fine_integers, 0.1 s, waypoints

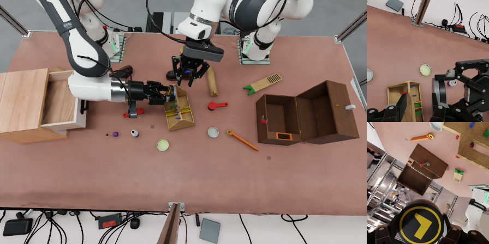R 513 -20 351, -11 95 -30, -85 -24 -46, 69. L 494 31 400, 47 -25 -85, 9 -94 33, 42. Camera 836 32 936, -32 -1 -95, -2 100 0
51289,-1984,35119,-17380,8986,7975,6862,49361,3150,39971,27518,2350,6627,4201

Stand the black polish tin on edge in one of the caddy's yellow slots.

53146,-383,32882,-17301,9764,7983,2891,49315,3115,39964,27616,2365,6449,4187
